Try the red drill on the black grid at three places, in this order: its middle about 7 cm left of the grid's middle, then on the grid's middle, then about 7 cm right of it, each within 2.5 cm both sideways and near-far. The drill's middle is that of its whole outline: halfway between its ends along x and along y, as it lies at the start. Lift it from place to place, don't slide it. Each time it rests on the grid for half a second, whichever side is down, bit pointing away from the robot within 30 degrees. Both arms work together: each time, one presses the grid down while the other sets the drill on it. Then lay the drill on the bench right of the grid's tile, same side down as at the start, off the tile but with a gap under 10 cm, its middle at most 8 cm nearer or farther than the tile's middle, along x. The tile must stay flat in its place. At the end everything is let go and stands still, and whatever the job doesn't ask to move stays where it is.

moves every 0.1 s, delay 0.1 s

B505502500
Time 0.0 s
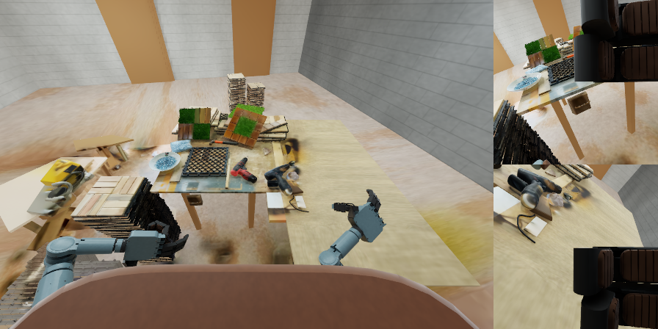C544 R612659351477572565403491476145e603625255 L408676328467543584594512531147e391630245 E500543

R500496502 L501501498 B509504501
R500496502 L501501498 B513507502
R500498501 B516508502
R499498501 B517509503
R500497502 B517509503
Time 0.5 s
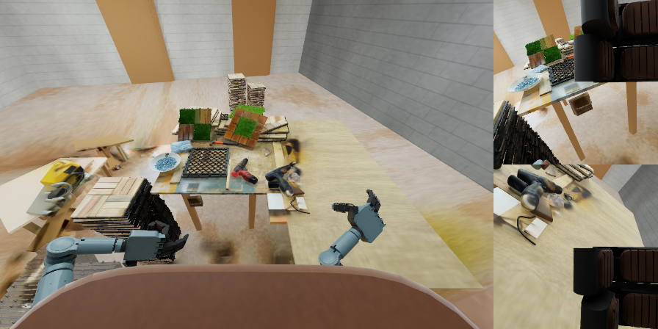C544 R612659351477572565403491476145e603625254 L408676328466543584594512531147e391630245 E500543

R500498501 B518509503
B517509503
B518509503
B517509504
B517510504
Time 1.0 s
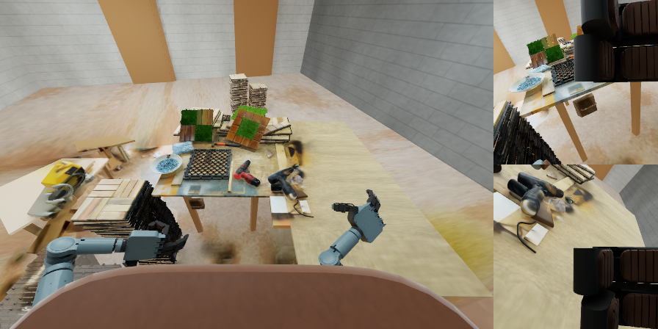C544 R612659351477572565403491476145e603625254 L408676328466543584594512531147e391630245 E500543

B517510503
B518510503
B518509503
B518509503
B518509503
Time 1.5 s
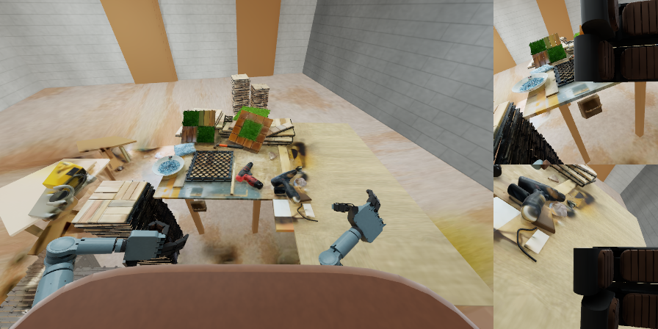C544 R612659351477572565403491476145e603625254 L408676328466543584594512531147e391630245 E500543

B517509503
B517509504
B517509504
B517509504
B517509503
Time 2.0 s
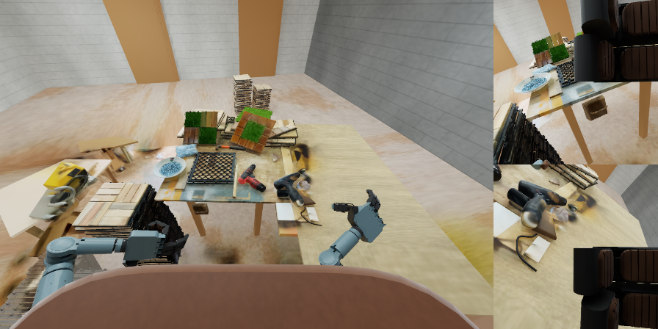C544 R612658351477572565403491476145e603625254 L408676328466543584594512531147e391630245 E500543

B517509503
B517509503
B518509503
B518509503
B518509503
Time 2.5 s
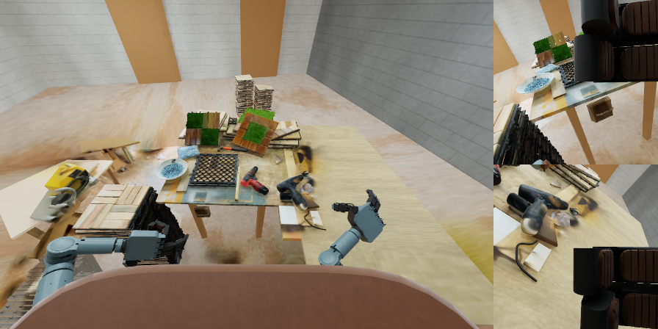C544 R612658351477572565403491476145e603625254 L408676328466543584594512531147e391630245 E500543

B518509504
B517509504
B517509503
B517509503
B517509503
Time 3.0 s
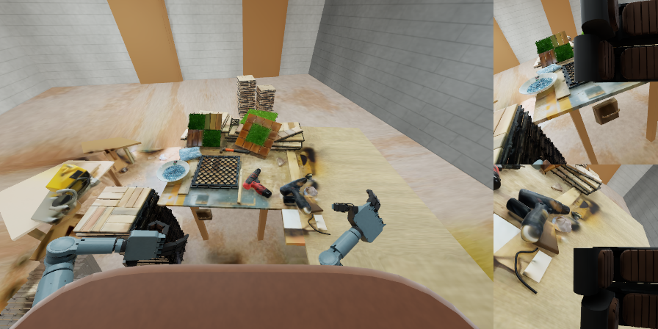C544 R612658351477572565403491476145e603625254 L408676328466543584594512531147e391630245 E500543

B517510503
B517510503
B518509504
B518509504
B518509503
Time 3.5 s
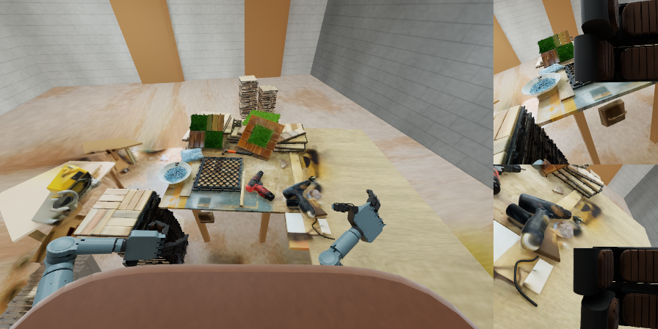C544 R612658351477572565403491476145e603625254 L408676328466543584594512531147e391630245 E500543

B517509503
B517509503
B517509503
B517509504
B518509504
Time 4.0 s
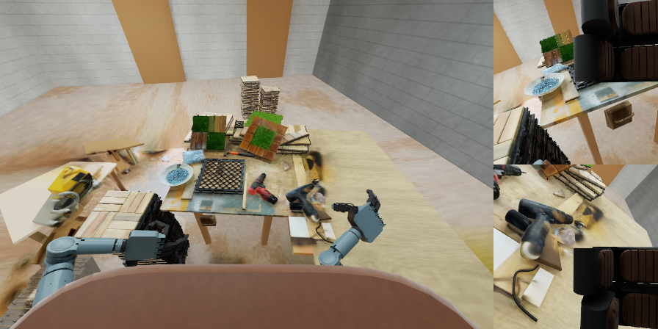C544 R612658351477572565403491476145e603625254 L408676328466543584594512531147e391630245 E500543

B518509504
B518509503
B517509503
B517509503
B517509503
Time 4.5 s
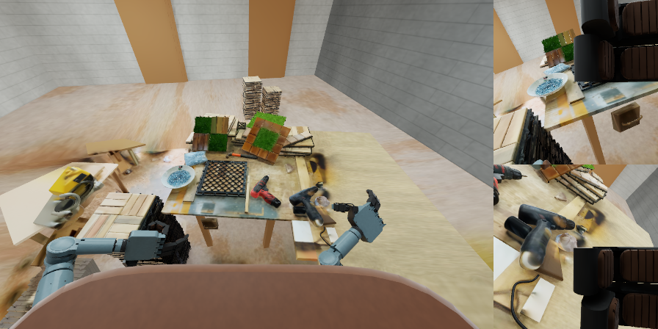C544 R612658351477572565403491476145e603625254 L408676328466543584594512531147e391630245 E500543

B517509503
B518509503
B518509504
B518509504
B517510503
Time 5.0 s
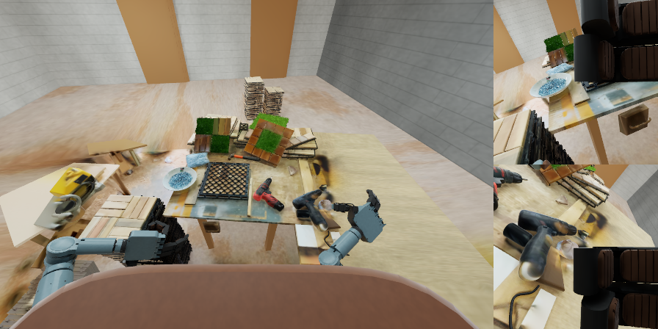C544 R612658351477572565403491476145e603625254 L408676328466543584594512531147e391630245 E500543

B517510503
B517510503
B517509503
B518509503
B518509504
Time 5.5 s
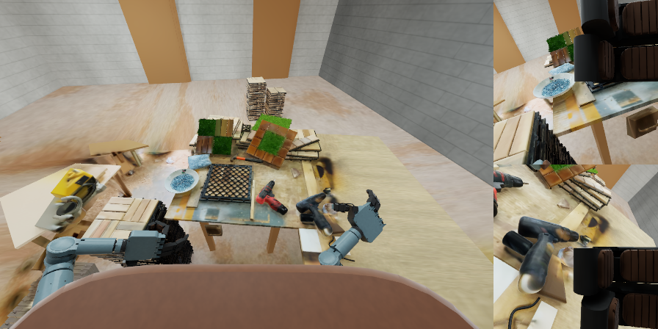C544 R612658351477572565403491476145e603625254 L408676328466543584594512531147e391630245 E500543

B518509504
B518509503
B517509503
B517509503
B517509503
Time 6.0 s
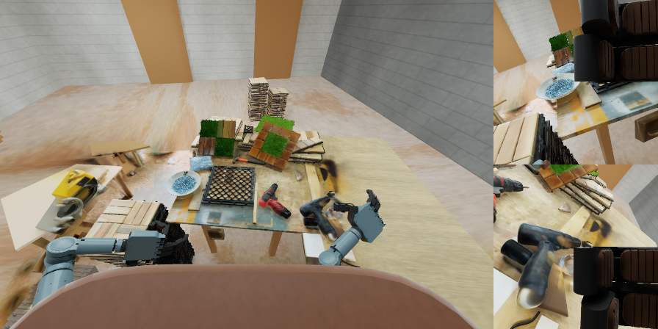C544 R612658351477572565403491476145e603625254 L408676328466543584594512531147e391630245 E500543

B517509504
B517509504
B518509503
B518509503
B518509503
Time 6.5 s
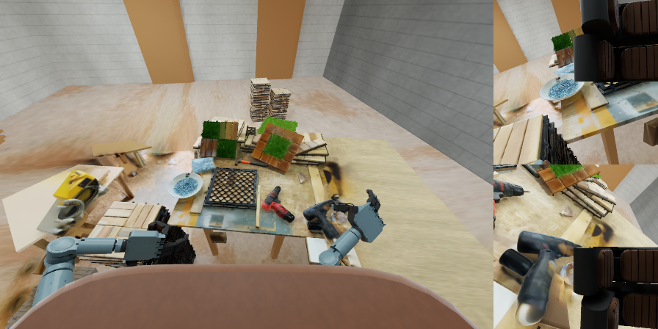C544 R612658351477572565403491476145e603625254 L408676328466543584594512531147e391630245 E500543

B518509503
B517509504
B517509504
B517509503
B517509503
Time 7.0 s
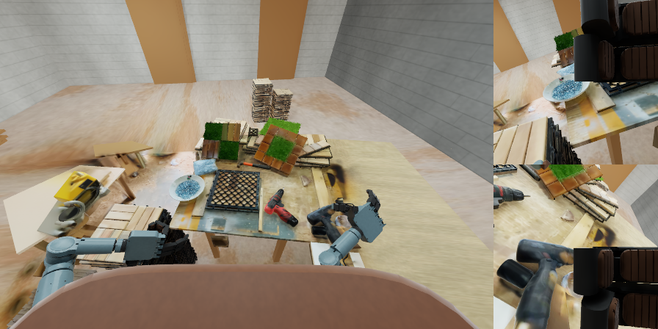C544 R612658351477572565403491476145e603625254 L408676328466543584594512531147e391630245 E500543

B517509503
B518509503
B518509503
B518509504
B517509504
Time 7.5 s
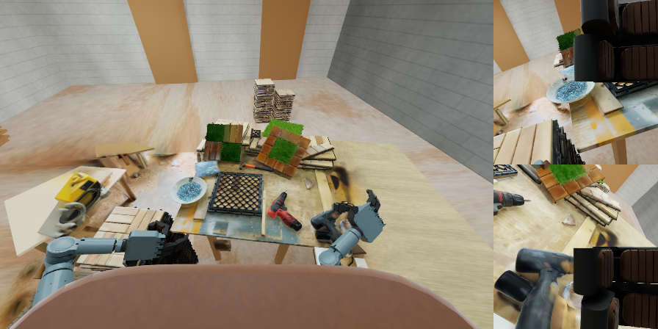C544 R612658351477572565403491476145e603625254 L408676328466543584594512531147e391630245 E500543

B517509503
B517509503
B517509503
B518509504
B518509504
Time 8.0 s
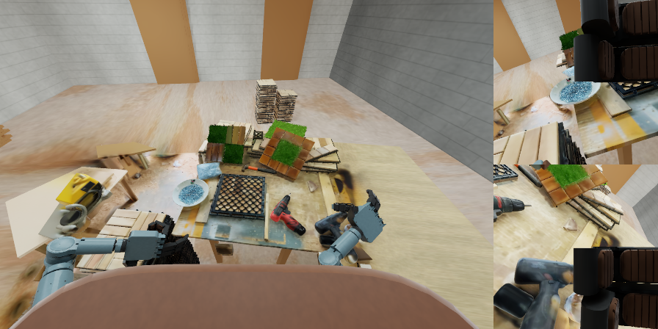C544 R612658351477572565403491476145e603625254 L408676328466543584594512531147e391630245 E500543

B518509503
B518509503
B517509503
B517509504
B517509504
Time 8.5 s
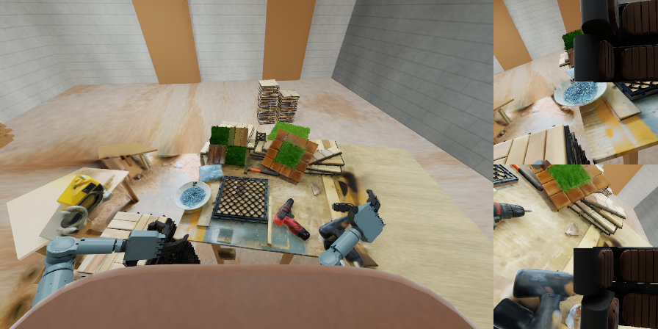C544 R612658351477572565403491476145e603625254 L408676328466543584594512531147e391630245 E500543

B517509503
B518509503
B518509503
B518509503
B518509503
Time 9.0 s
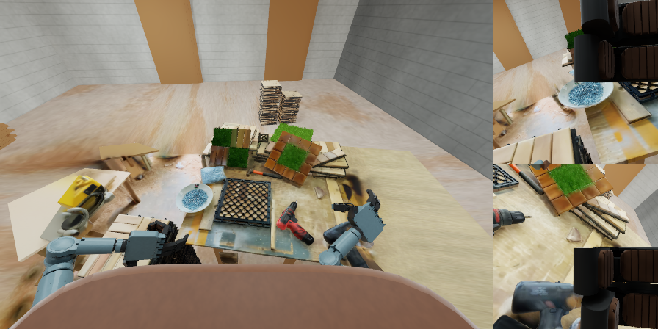C544 R612658351477572565403491476145e603625254 L408676328466543584594512531147e391630245 E500543

B517509503
B517509504
B517509504
B517509504
B517509503
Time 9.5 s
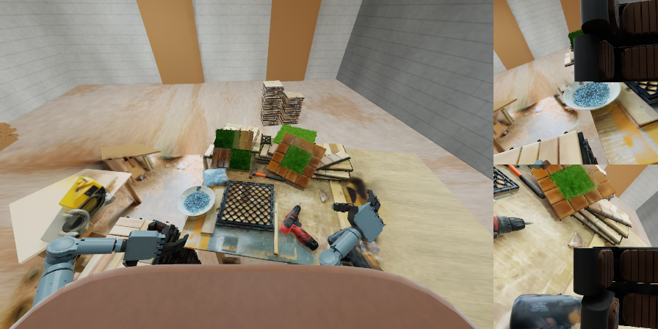C544 R612658351477572565403491476145e603625254 L408676328466543584594512531147e391630245 E500543

B518509503
B518509503
B518509503
B518509503
B517509503
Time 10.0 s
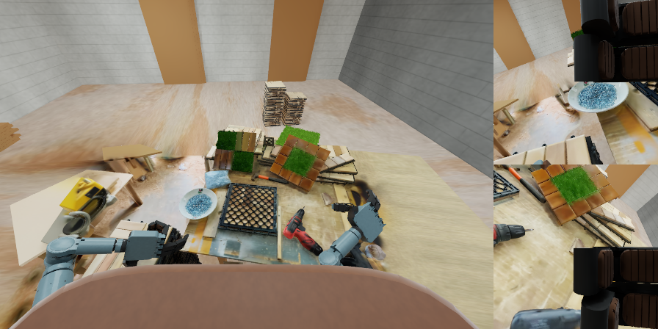C544 R612658351477572565403491476145e603625254 L408676328466543584594512531147e391630245 E500543

B517509504
B517509504
B517509503
B518509503
B518509503
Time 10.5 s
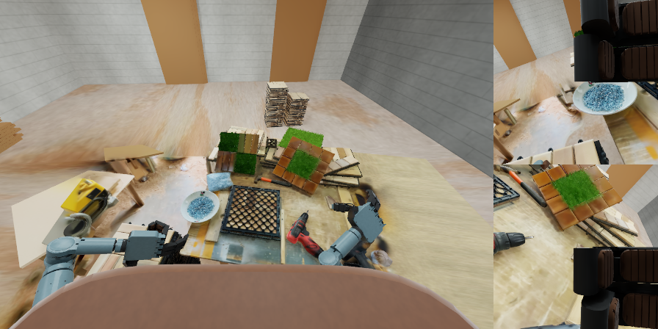C544 R612658351477572565403491476145e603625254 L408676328466543584594512531147e391630245 E500543

B518509503
B518509504
B517509504
B517509503
B517509503
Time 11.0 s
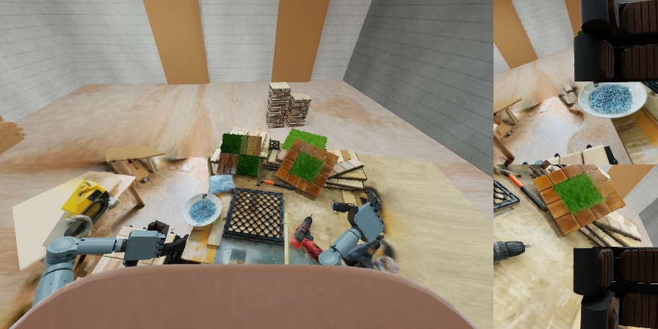C544 R612658351477572565403491476145e603625254 L408676328466543584594512531147e391630245 E500543

B517509503
B518509503
B518509503
B518509504
B518509504
